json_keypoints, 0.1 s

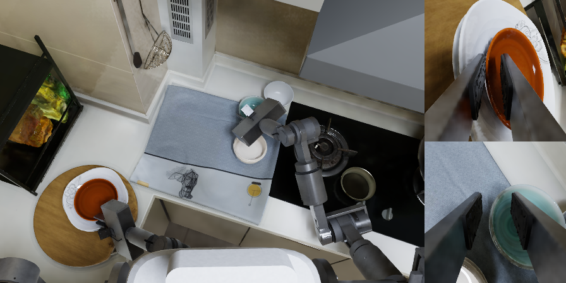R 627 -114 87, 62 28 -73, 62 -74 25, 28. L 265 359 68, 37 70 -61, 71 21 67, 13. Camera 12 32 1244, 40 -3 -92, -2 -100 2
{"right": {"points": [552.7, -147.0, 175.1, 612.2, -96.1, 81.1, 642.1, -131.6, 93.0]}, "left": {"points": [219.9, 275.2, 141.3, 276.3, 362.3, 78.9, 252.8, 355.5, 56.9]}}

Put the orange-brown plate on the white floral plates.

{"right": {"points": [552.7, -147.0, 175.1, 612.1, -96.0, 81.0, 642.2, -131.6, 93.1]}, "left": {"points": [215.7, 274.2, 146.3, 272.1, 361.3, 83.8, 248.3, 354.5, 61.6]}}
